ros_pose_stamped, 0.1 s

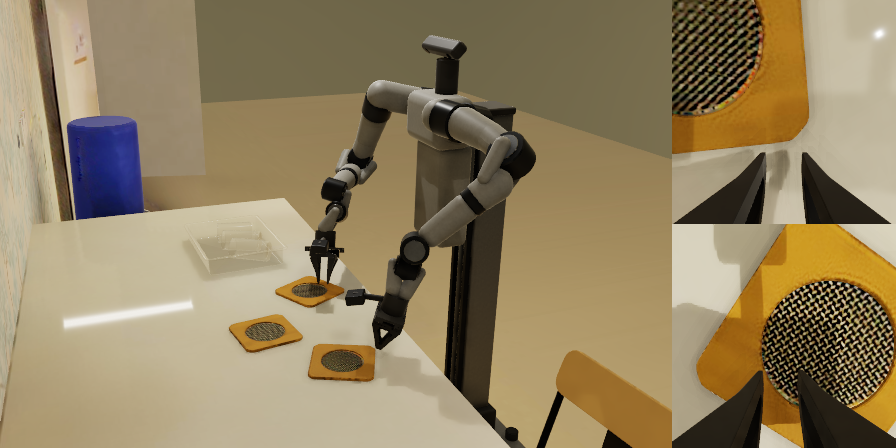R 330 -11 31, 18 34 -92, 88 -48 -1, 22. L 322 356 29, 23 -17 -96, -51 -86 3, 22. Camera 931 1690 852, -33 -88 -34, -94 35 0
right_pose: {position: {x: 0.3305, y: -0.0110, z: 0.0309}, orientation: {x: -0.844, y: -0.499, z: -0.165, w: 0.103}}
right_gripper: {position: 0.0220}
left_pose: {position: {x: 0.3215, y: 0.3563, z: 0.0285}, orientation: {x: 0.954, y: -0.262, z: 0.134, w: 0.053}}
left_gripper: {position: 0.0221}

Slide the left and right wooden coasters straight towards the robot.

right_pose: {position: {x: 0.3314, y: -0.0109, z: 0.0629}, orientation: {x: -0.844, y: -0.499, z: -0.170, w: 0.100}}
right_gripper: {position: 0.0226}
left_pose: {position: {x: 0.3257, y: 0.3638, z: 0.0637}, orientation: {x: 0.955, y: -0.260, z: 0.136, w: 0.039}}
left_gripper: {position: 0.0220}
